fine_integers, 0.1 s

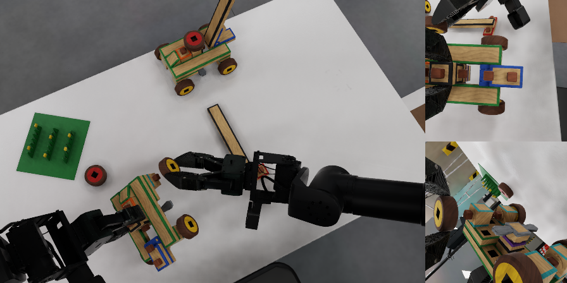R 463 -18 136, 54 84 -8, -57 43 69, 51. L 390 88 134, 6 -56 -83, -11 82 -56, 31. Camera 221 -8 1004, 28 -13 -95, -43 -90 0
46276,-1846,13562,-2105,18220,13120,5118,38974,8824,13447,-1911,29730,-9105,3111

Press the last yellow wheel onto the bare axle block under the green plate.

46362,-1776,13703,-2086,18168,13127,1031,38977,8563,13620,-1861,29714,-9171,0
